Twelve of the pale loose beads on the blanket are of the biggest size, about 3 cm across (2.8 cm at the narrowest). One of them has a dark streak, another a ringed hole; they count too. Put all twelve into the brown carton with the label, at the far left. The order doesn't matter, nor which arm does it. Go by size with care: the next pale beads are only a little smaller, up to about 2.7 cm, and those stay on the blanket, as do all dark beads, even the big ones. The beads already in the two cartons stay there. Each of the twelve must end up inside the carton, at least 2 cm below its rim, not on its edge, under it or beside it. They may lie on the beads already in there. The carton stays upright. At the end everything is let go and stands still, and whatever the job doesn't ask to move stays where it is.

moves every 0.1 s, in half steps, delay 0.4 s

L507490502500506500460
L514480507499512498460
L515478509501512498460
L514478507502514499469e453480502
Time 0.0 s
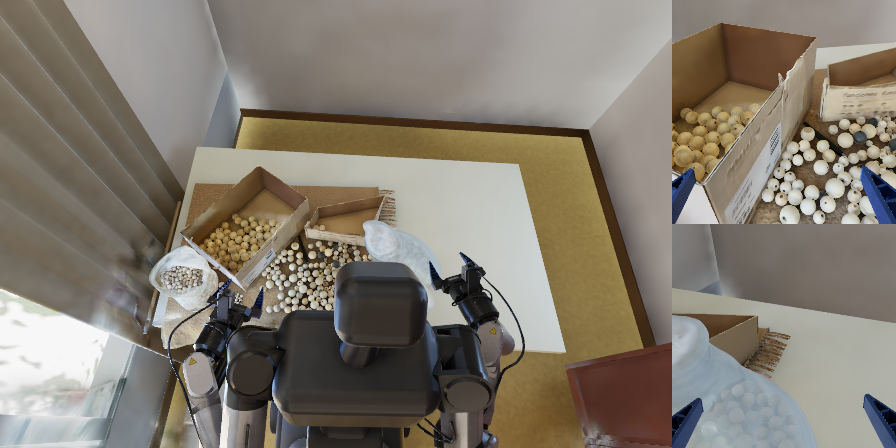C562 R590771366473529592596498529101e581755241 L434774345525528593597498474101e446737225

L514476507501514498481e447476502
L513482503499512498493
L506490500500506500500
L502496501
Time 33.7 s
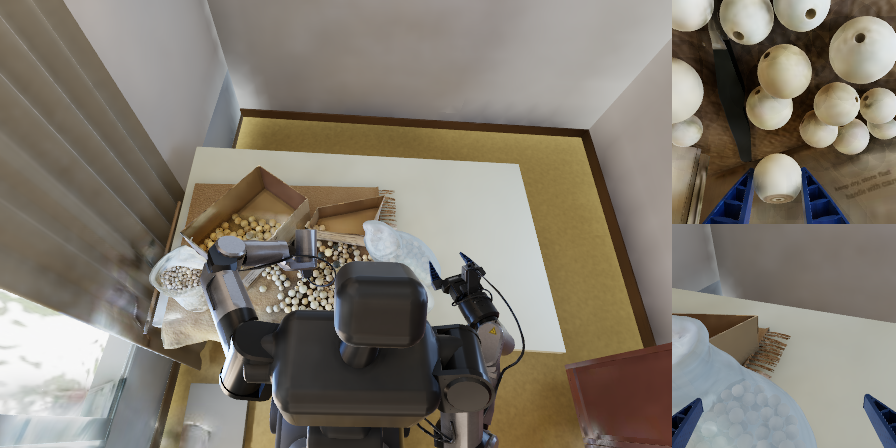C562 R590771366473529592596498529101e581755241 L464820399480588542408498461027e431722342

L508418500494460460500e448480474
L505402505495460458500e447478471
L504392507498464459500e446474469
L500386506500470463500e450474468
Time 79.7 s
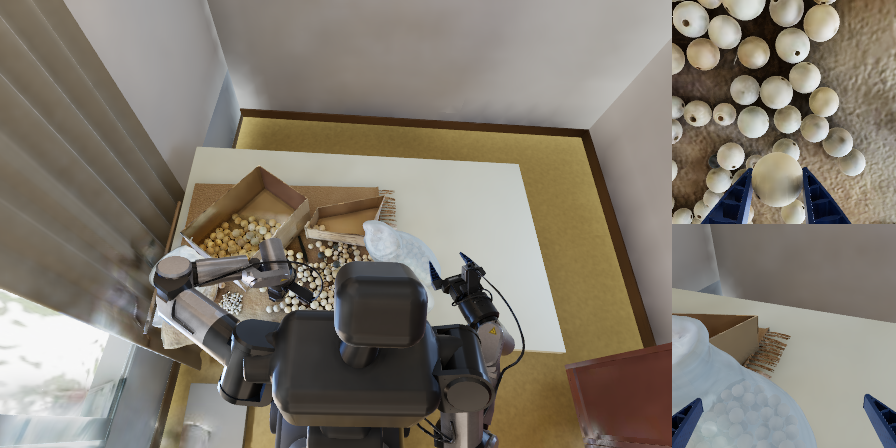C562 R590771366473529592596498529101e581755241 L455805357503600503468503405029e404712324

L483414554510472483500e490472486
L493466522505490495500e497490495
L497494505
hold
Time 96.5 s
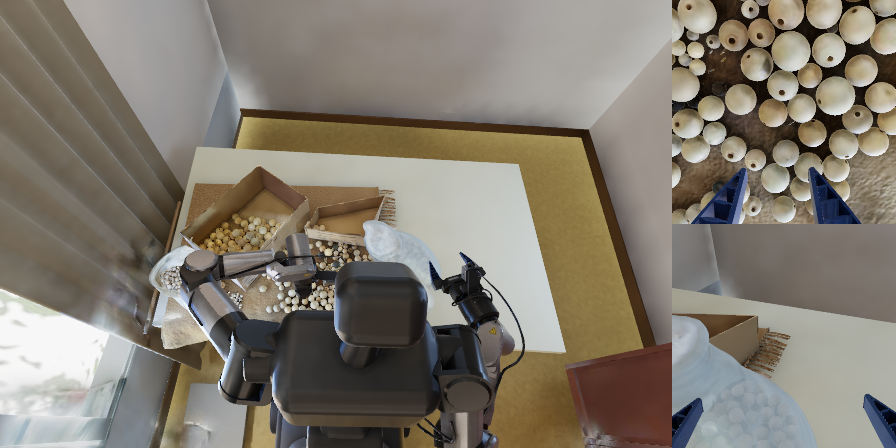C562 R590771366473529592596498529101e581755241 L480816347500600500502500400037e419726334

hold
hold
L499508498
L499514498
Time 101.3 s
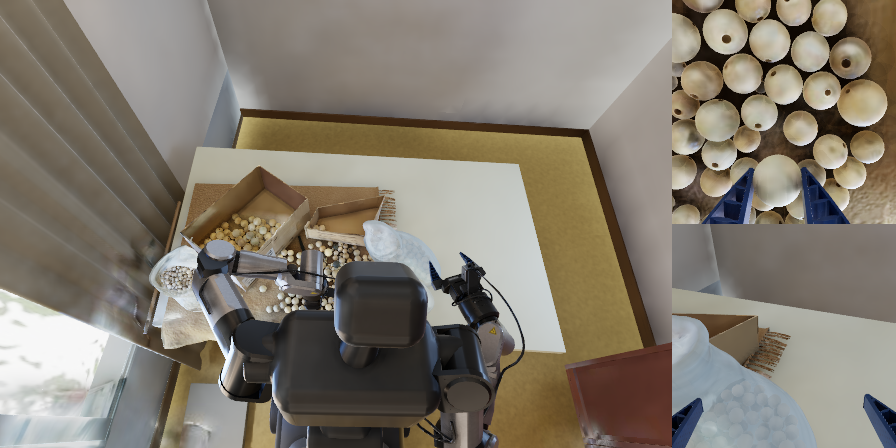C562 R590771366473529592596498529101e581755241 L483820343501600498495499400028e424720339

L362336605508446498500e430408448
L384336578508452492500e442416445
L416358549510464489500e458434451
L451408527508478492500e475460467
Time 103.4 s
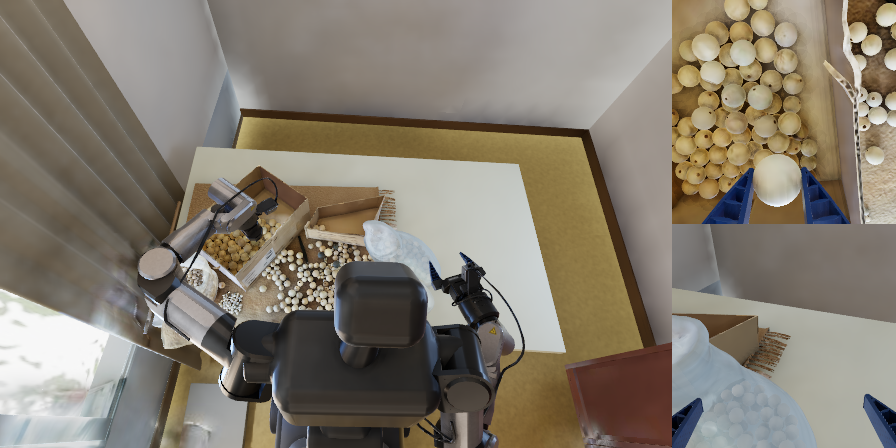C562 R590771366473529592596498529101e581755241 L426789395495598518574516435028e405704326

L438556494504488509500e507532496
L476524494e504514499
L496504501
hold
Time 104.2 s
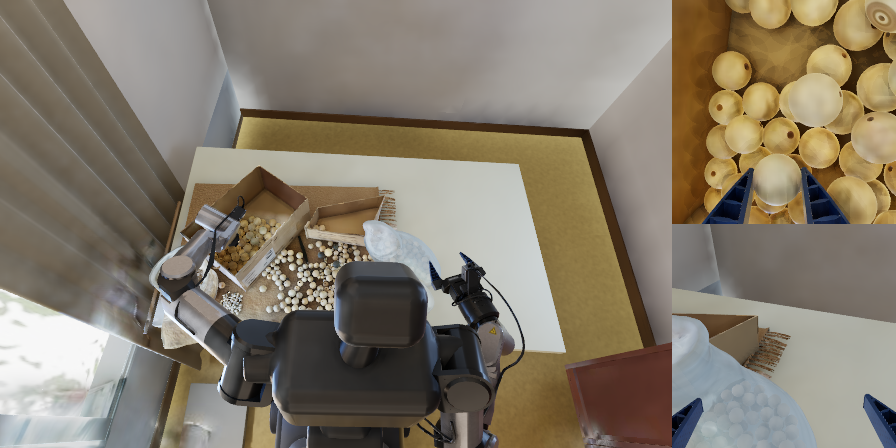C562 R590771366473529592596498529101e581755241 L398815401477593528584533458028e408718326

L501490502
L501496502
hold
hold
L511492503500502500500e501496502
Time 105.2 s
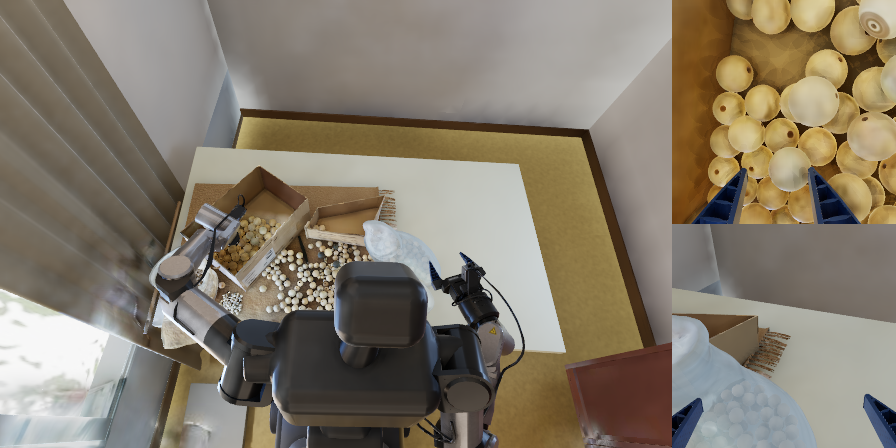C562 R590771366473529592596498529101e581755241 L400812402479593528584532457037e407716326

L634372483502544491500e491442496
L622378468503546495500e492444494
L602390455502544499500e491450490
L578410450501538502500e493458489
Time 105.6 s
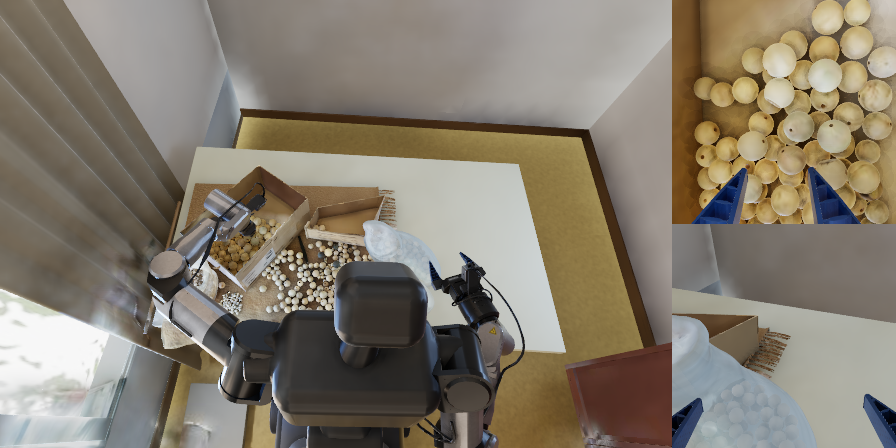C562 R590771366473529592596498529101e581755241 L427791404496595531574523437037e405707327

L555434457502530501500e495468489
L528460472502518501500e496480491
L510484489501508502500e499492496
L501496498
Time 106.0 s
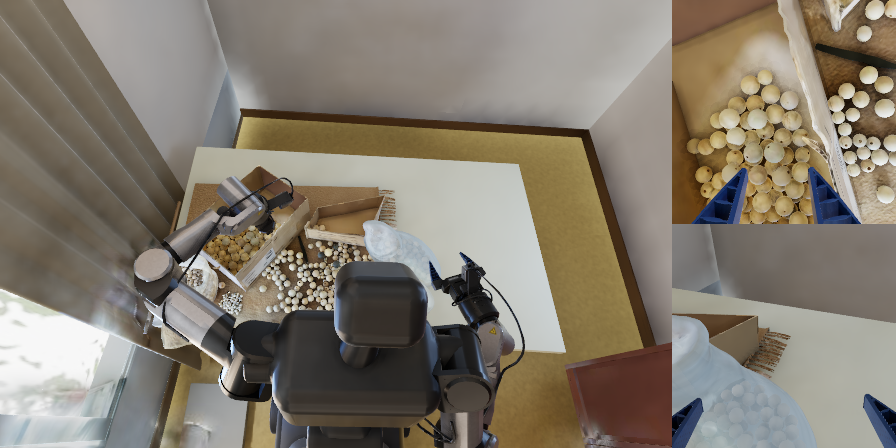C562 R590771366473529592596498529101e581755241 L449769395508595530551522417037e404697325

hold
hold
hold
L507514502e504506507
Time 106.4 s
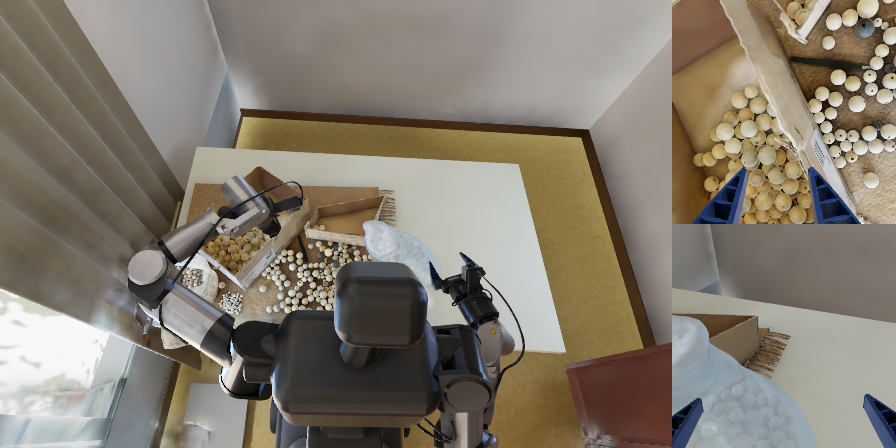C562 R590771366473529592596498529101e581755241 L452764392509595531544524413037e404694325

L526548514501504502500e517524525
L558590524501508502500e537546546
L584628521501514502500e555564558
L606650509501520504500e570576560
L618656494501526504500e583580555
L626646477503532503500e586576545
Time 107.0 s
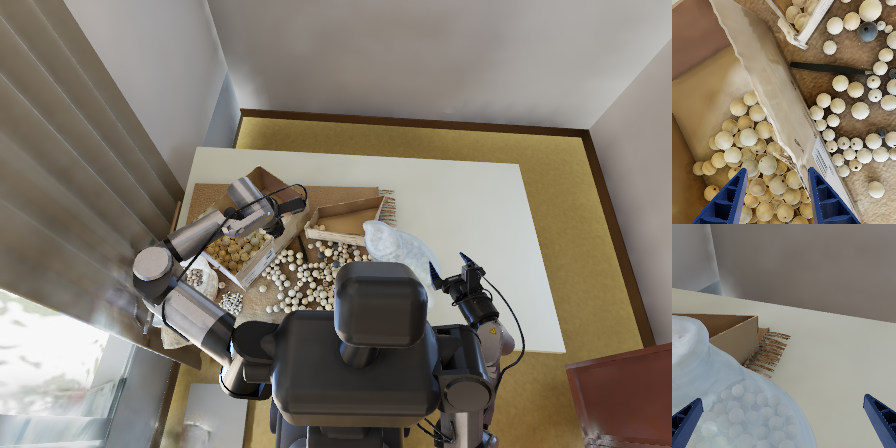C562 R590771366473529592596498529101e581755241 L458773395509594531541525412037e408699329

L617624465505532503500e581566532
L598594462505528503500e567552520
L559558474502516501500e544532509
L522524488e518512504
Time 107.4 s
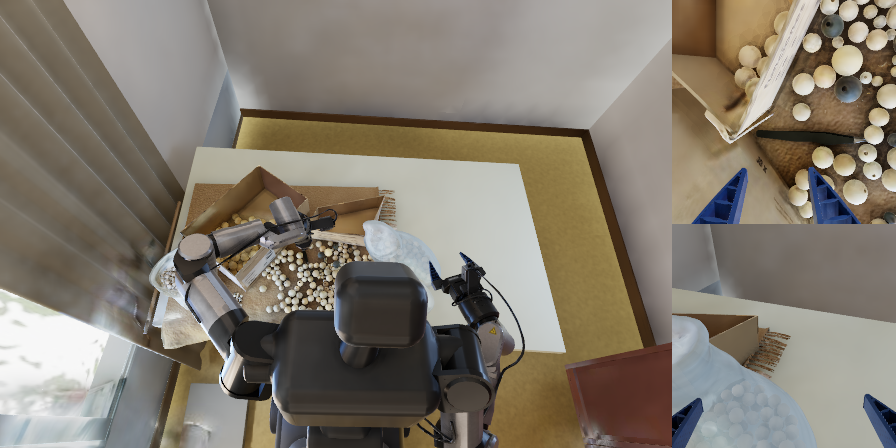C562 R590771366473529592596498529101e581755241 L482803396513594532524529407037e422713340

L502506499
hold
hold
hold
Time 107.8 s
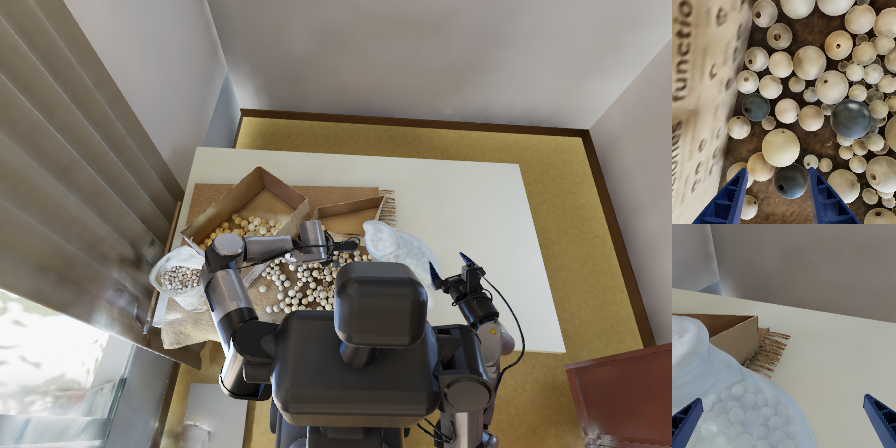C562 R590771366473529592596498529101e581755241 L495816390516593532511531406037e432721343

L501508504
L502514506
L499516504
L499516502
L501516502
L501514502
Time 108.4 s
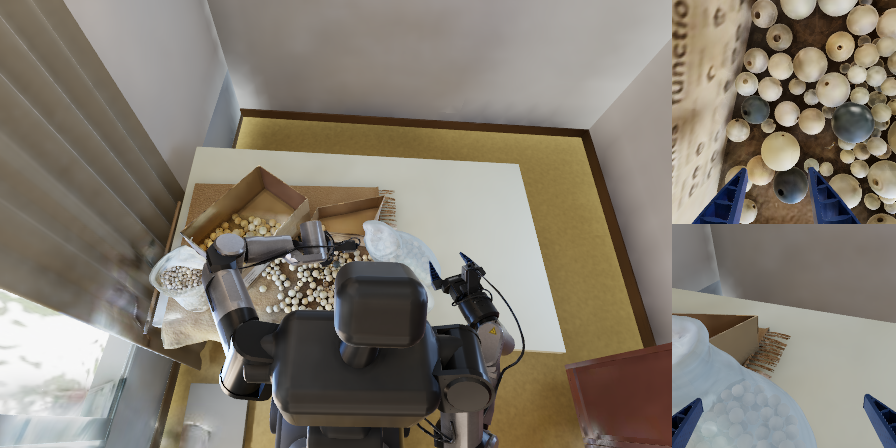C562 R590771366473529592596498529101e581755241 L496817391516593533512531406037e433722343

L499512502
L498512501
L500512500
L500510500
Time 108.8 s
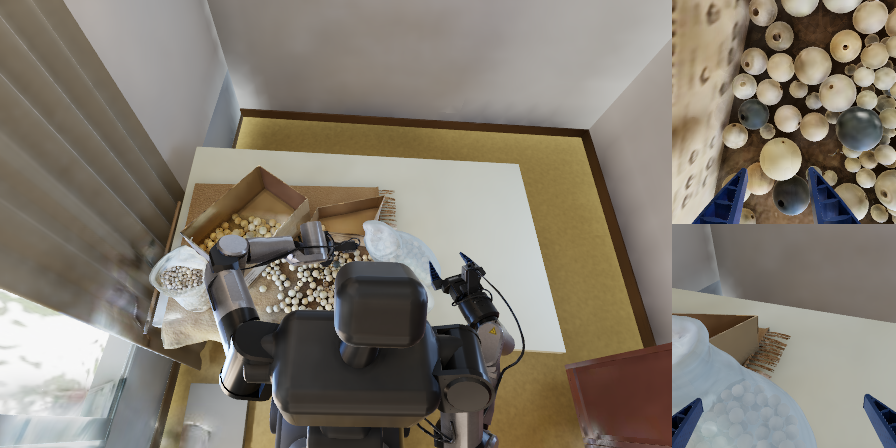C562 R590771366473529592596498529101e581755241 L496820392516593533511531406037e434723343

L500508500
L500510500
L500510500
L498510501
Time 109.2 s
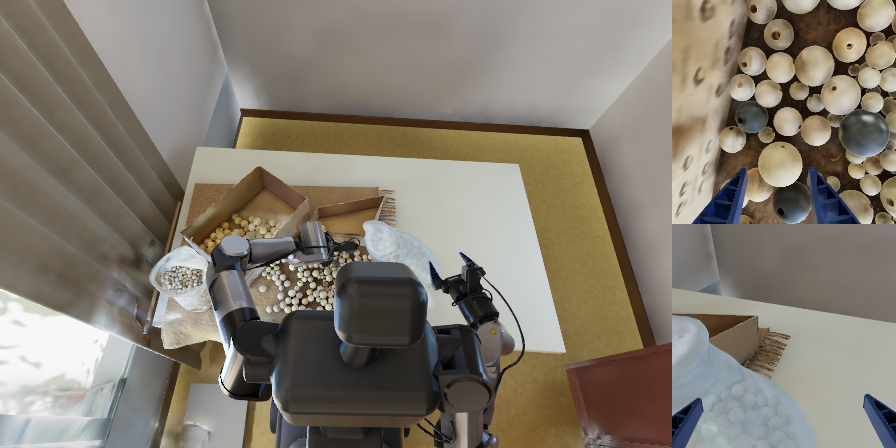C562 R590771366473529592596498529101e581755241 L496821392516593533512531406037e435724343

L499510502
L500510500
L500510500
L500510500
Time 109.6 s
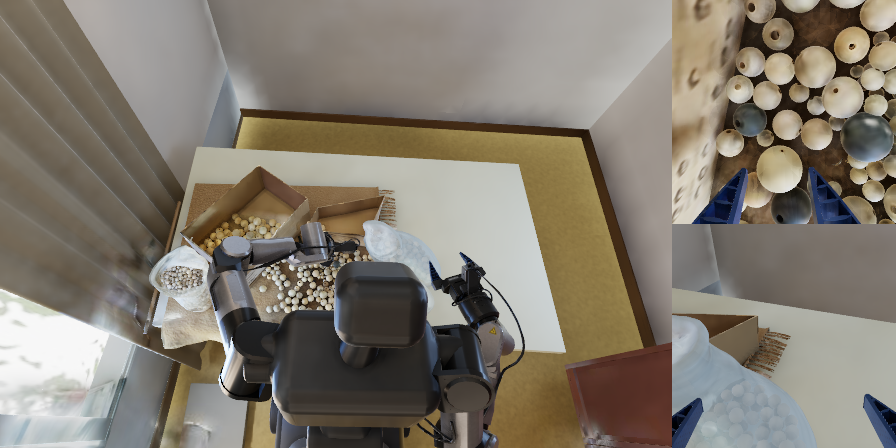C562 R590771366473529592596498529101e581755241 L496823393516593533512531406037e436725343

L500508500
L499504498
hold
hold
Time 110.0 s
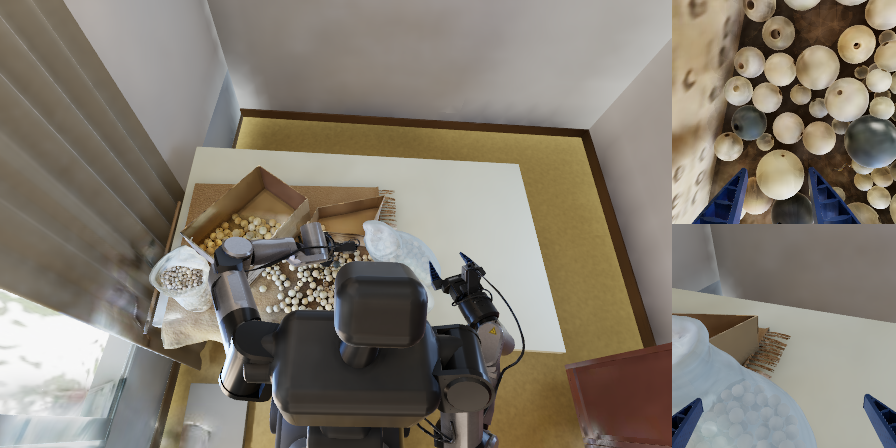C562 R590771366473529592596498529101e581755241 L496824394516593533512531406037e437726343

hold
L499502498500500500485
L500502500500500500485
L500500500500500500492
L500500500500500500495
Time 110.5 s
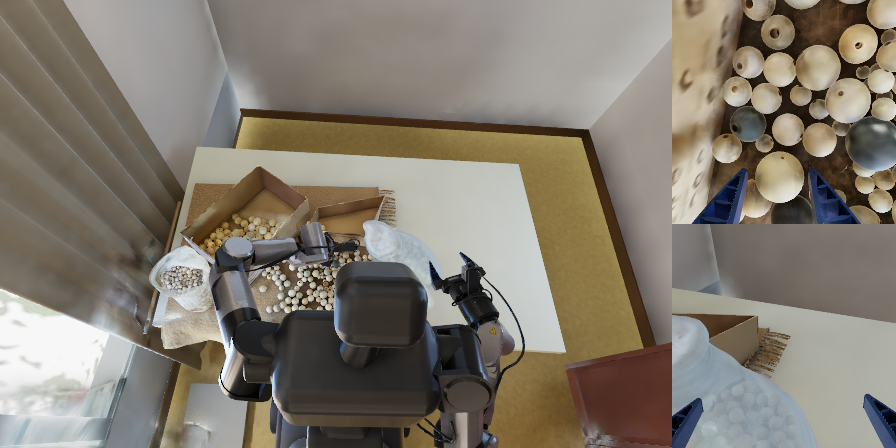C562 R590771366473529592596498529101e581755241 L496825393516593533511531406037e437726343

L500500500500500500495
L500500500500500500495
L499490496500500500505
L500478492
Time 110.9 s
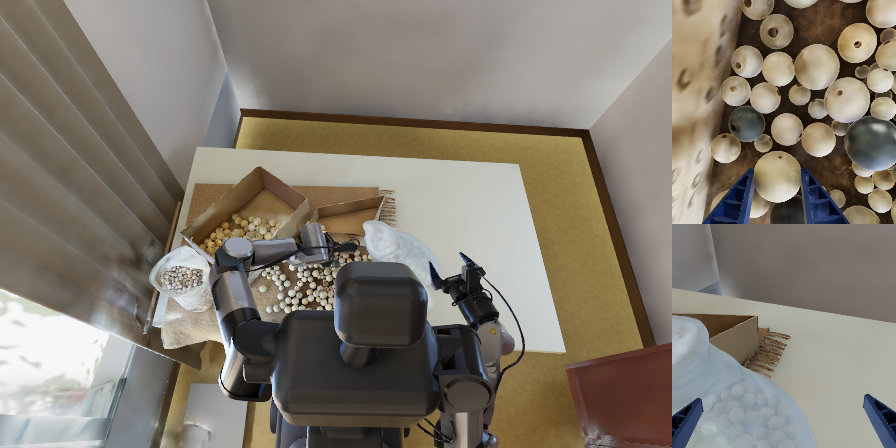C562 R590771366473529592596498529101e581755241 L496825393516593533511531406028e436726343

L500470494
L501468496
L500480500
L502492501
L502496501
L502496501
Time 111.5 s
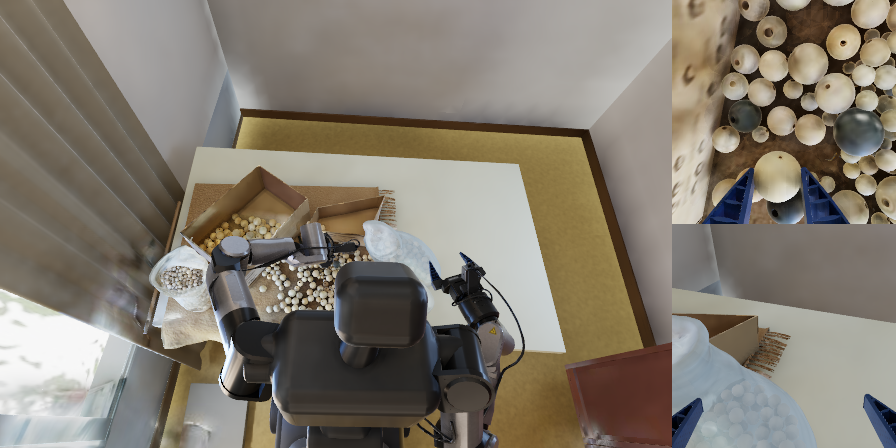C562 R590771366473529592596498529101e581755241 L495821391516593532511531406028e435724343

L501496504
L501496504
L501498502
hold
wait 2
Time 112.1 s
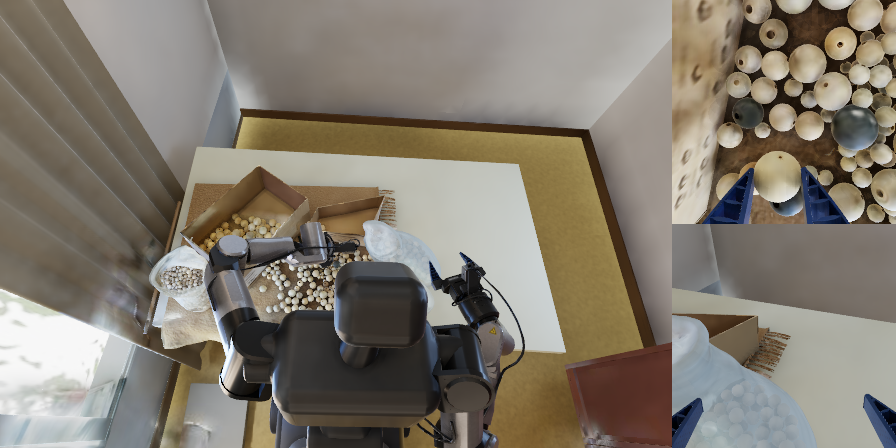C562 R590771366473529592596498529101e581755241 L495820391516593532511531406028e434723343

L494494502498498499500e493498498
L477480506495490495500e478494493
L453464510490478492500e459490484
L433444512484470488500e442486476
L422424510481468482500e429478467
L414406510482470480500e423472458
L415394508486472477500e424466454
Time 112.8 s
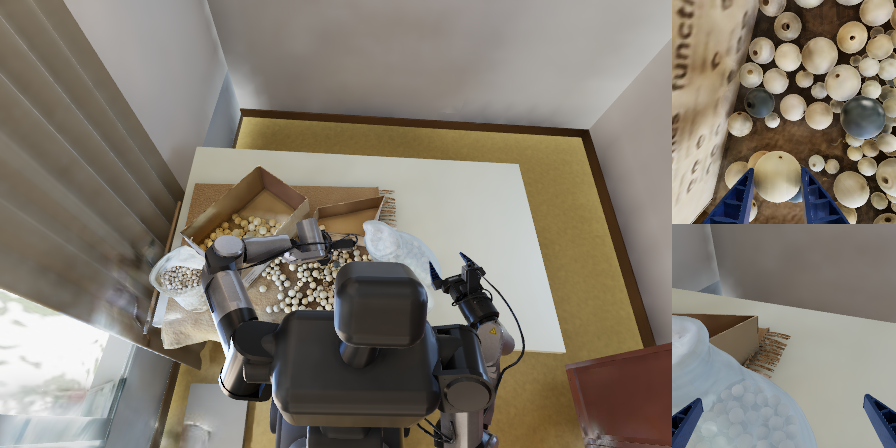C562 R590771366473529592596498529101e581755241 L491816392516594530519527406028e429721341

L420386502490478478500e429462450
L431386496494484479500e439462450
L444394492497490482500e451464455
L458418490499496488500e466470466
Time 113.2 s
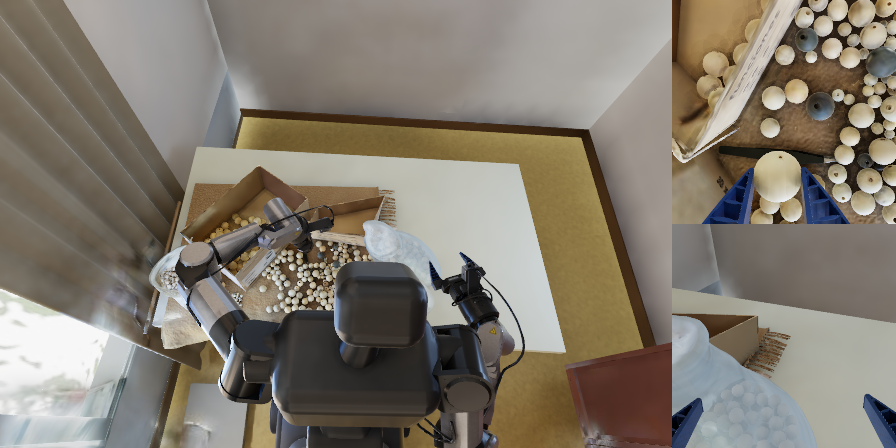C562 R590771366473529592596498529101e581755241 L474797394525595522542510410028e415716334

L476450494500498494500e480482478
L491482496e492494492
hold
hold
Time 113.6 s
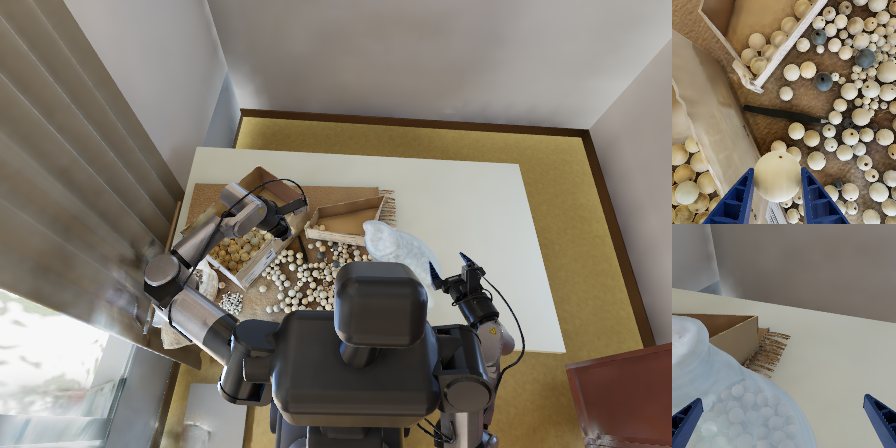C562 R590771366473529592596498529101e581755241 L462775392535591521549501413028e405709326

hold
hold
hold
hold
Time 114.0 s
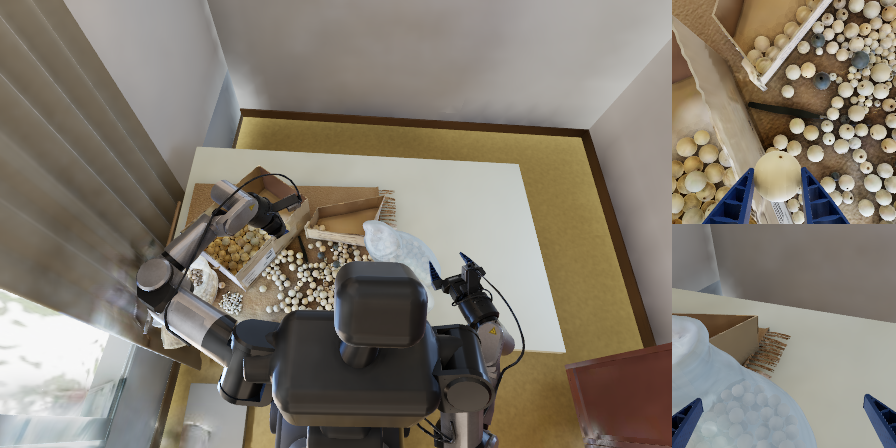C562 R590771366473529592596498529101e581755241 L461773392535591521550501413028e403708324

L498502507502498499500e500504500
L489506530504494499500e505510505
L477512562510488497500e511520511
L463518586514482498500e517528516
L449528596515478500500e524534519
L435542598515476502500e528540520
L423554591514472505500e532544519
L414570574508472508500e536546519
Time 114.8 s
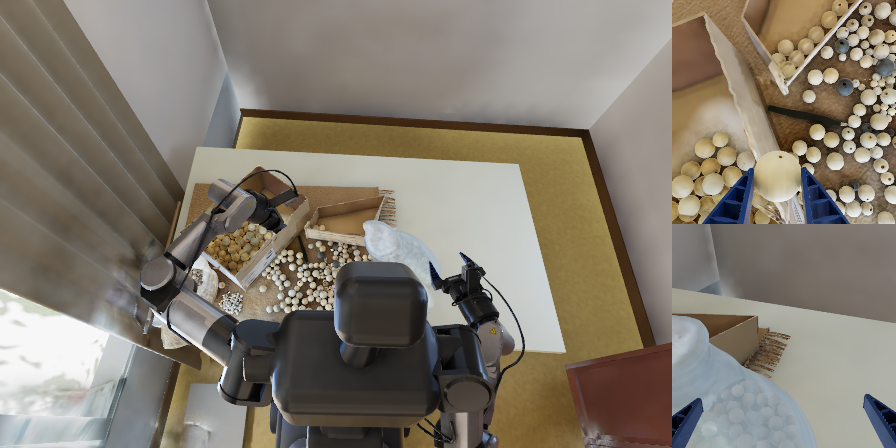C562 R590771366473529592596498529101e581755241 L456775403534589530557506418028e406712326

L411582556504474509500e538544519
L412590534501474510500e537542515
L416594512497476511500e536540511
L429590496495482512500e534536510
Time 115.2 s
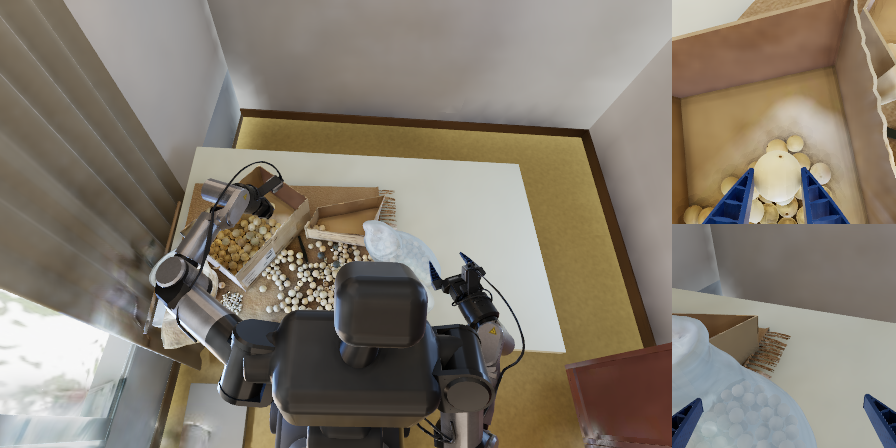C562 R590771366473529592596498529101e581755241 L440786422523587543570516431028e411720329

L443580486492486510500e529528507
L460562484494490508500e522520505
L479536489497494505500e513514501
L493514496e506506500
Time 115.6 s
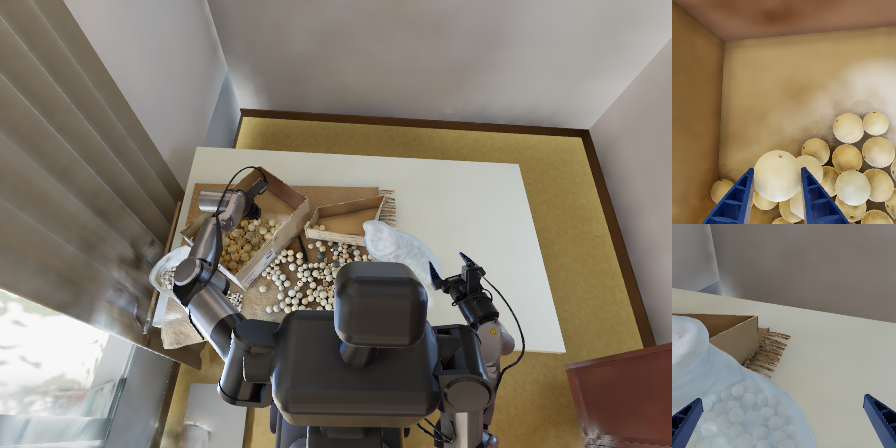C562 R590771366473529592596498529101e581755241 L423804426508589545579522443028e418728332

hold
hold
hold
hold
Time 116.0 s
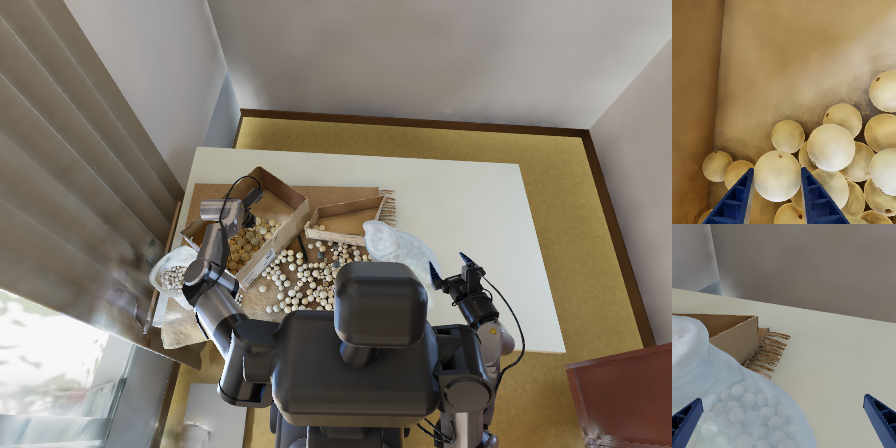C562 R590771366473529592596498529101e581755241 L417813423503591542581523446028e422731333

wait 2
L498494501500500500514
L498486501500500500509
L500488500
L500494500
hold
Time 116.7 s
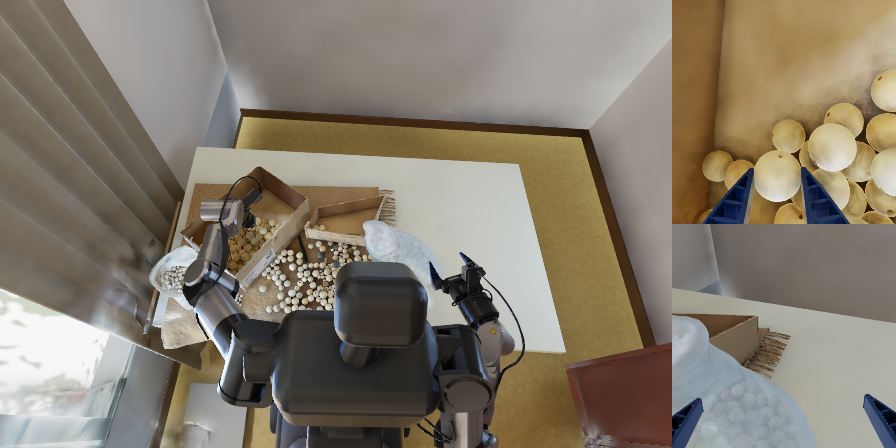C562 R590771366473529592596498529101e581755241 L417813423503590543581523446032e422731332

hold
hold
hold
L515486502499500496500e499494502
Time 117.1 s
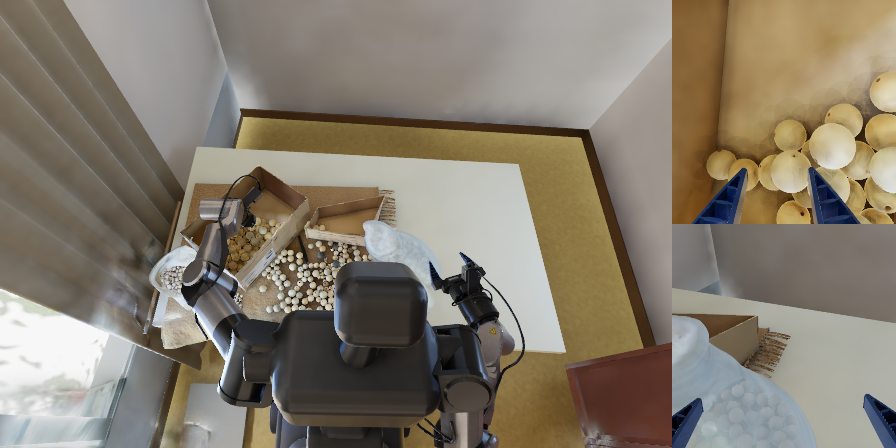C562 R590771366473529592596498529101e581755241 L417811423503590543581523446037e421730332

L556452508496500486500e496480507
L605408507494502477500e491460515
L638374490487506473500e486444516
L645366455479512475500e486436516
L635372423474516480500e484436510
L605392404470516489500e485442506
L571420409475512498500e489452505
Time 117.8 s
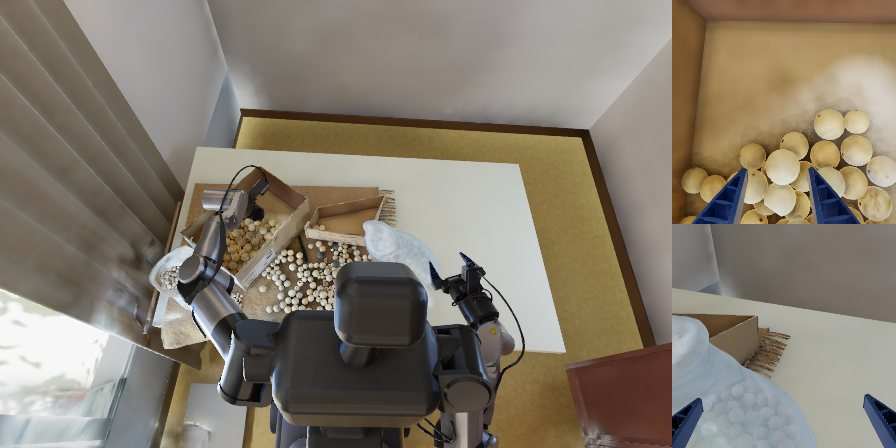C562 R590771366473529592596498529101e581755241 L436796422517592536583506445037e419724334

L538452440486508502500e492470500
L512484474494506502500e496488499
L500498494
hold
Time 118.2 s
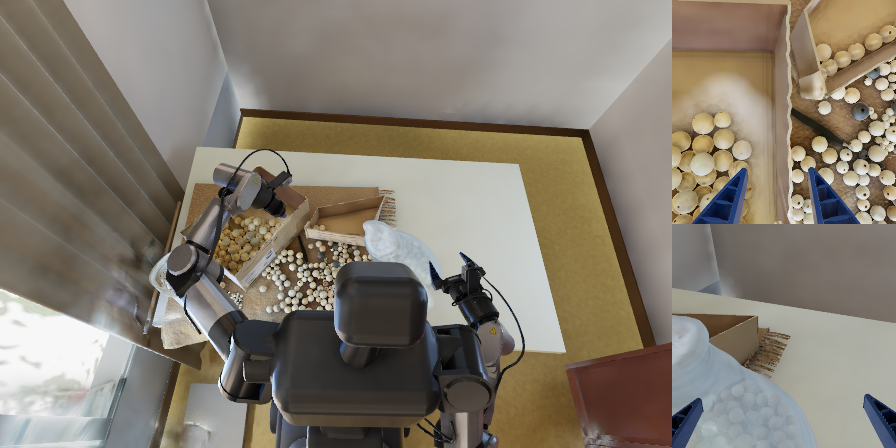C562 R590771366473529592596498529101e581755241 L459773404529595515578486439037e416713336

hold
hold
L517528493497500505500e510510506
L560594470490506515500e541538520
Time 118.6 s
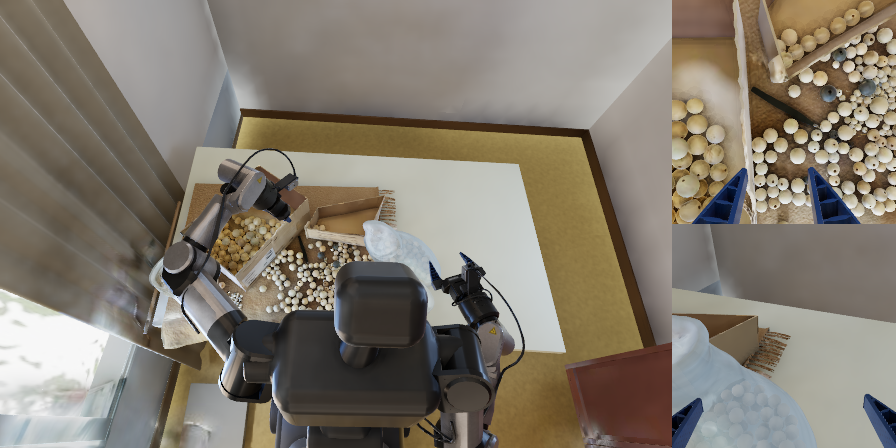C562 R590771366473529592596498529101e581755241 L461771401529595511576484437037e418712337

L620664431486516526500e577570533
L661692396490524532500e603586531
L673678372496532526500e613584520
L655634374502532516500e601568508
L602580409504524507500e568544501
L542530462502512501500e529518499
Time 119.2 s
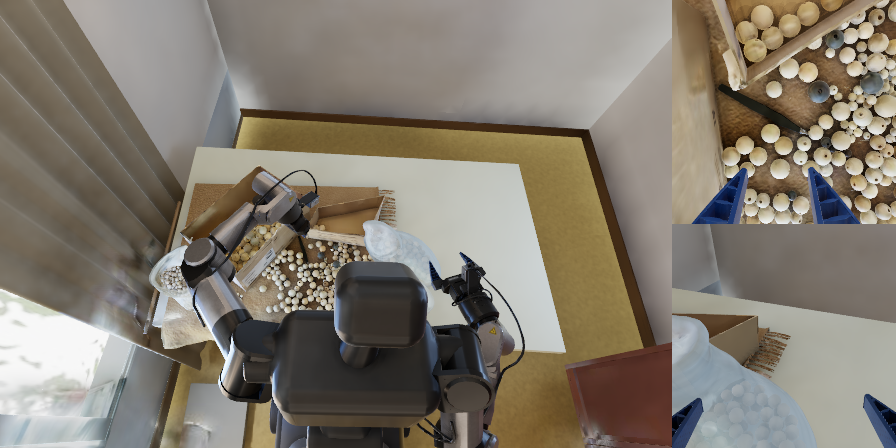C562 R590771366473529592596498529101e581755241 L481799389512599504574494433037e428721341

L509506494
hold
hold
hold
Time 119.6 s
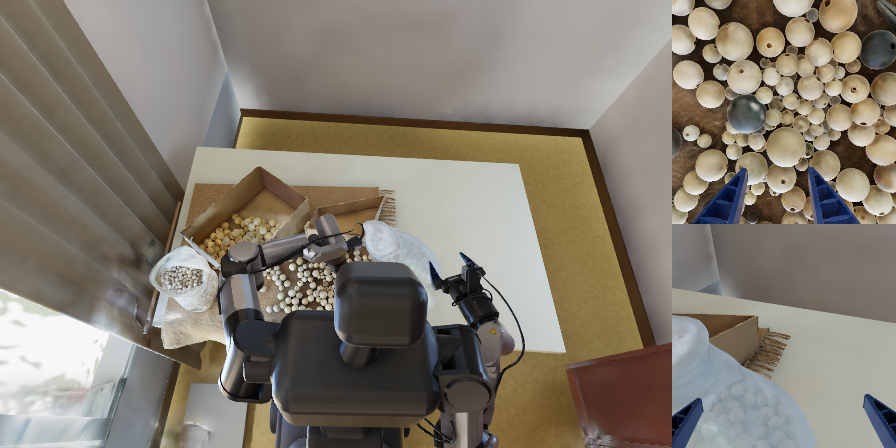C562 R590771366473529592596498529101e581755241 L503818371505600504562500422037e443732342

L502506499
L502512499
L499514498
L499514498e507484511
L500512500e507480513
L495508505
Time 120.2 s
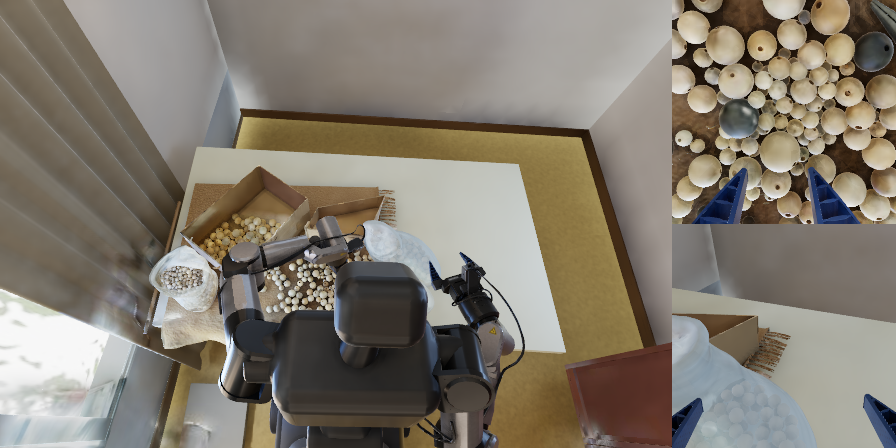C562 R590771366473529592596498529101e581755241 L503818372506600505562500422037e444732343

L498508501
L500508500
L500508500
L499508498e506488507
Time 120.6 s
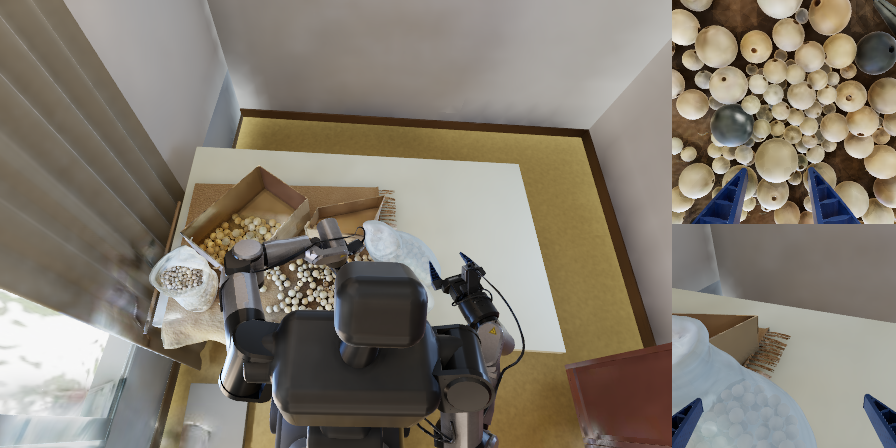C562 R590771366473529592596498529101e581755241 L503821371506600504562500422037e445730343

L501510498e508488508
L497506503
L499506502
L502508499
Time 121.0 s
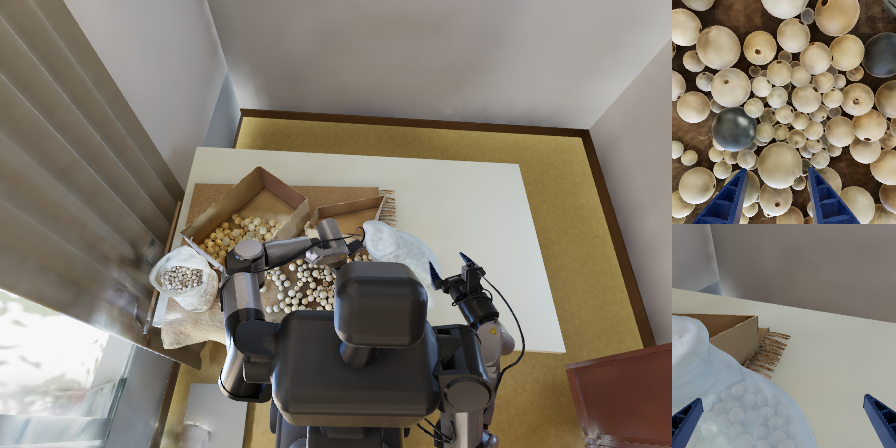C562 R590771366473529592596498529101e581755241 L503823371506600504562499422037e445730344

L500508500
L499510498
L499506498
L499504498
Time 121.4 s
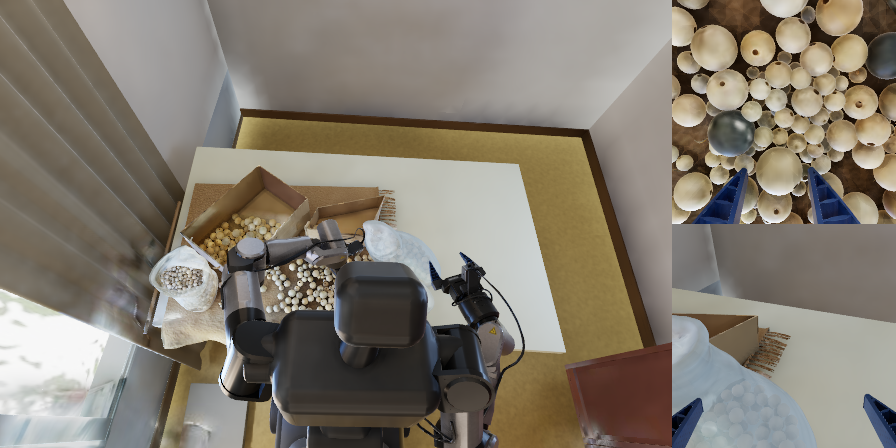C562 R590771366473529592596498529101e581755241 L503824372506600505562500422037e446729344

hold
hold
hold
hold
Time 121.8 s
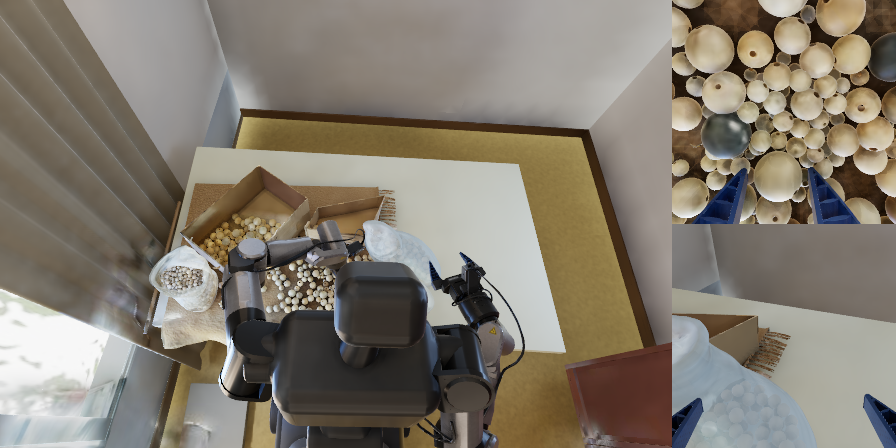C562 R590771366473529592596498529101e581755241 L503825372506600505562500422037e446730344

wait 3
L500500500500500500486
L500500500500500500486
L500500500500500500492
L500500500500500500495
